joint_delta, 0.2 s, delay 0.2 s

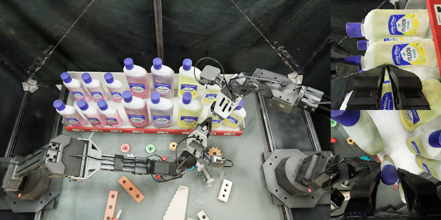R joints -36 -14 24 0 60 -2, 205 -184 189, 18 28 -94, 84 -54 0, 30. L joints -1 45 -14 105 55 -31, 181 -169 133, 80 -59 -14, -11 9 -99, 0. Camera -140 -20 875, 44 1 -90, -1 -100 -2

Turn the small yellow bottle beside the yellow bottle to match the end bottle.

R504500500498497501470 L485498507488516503500
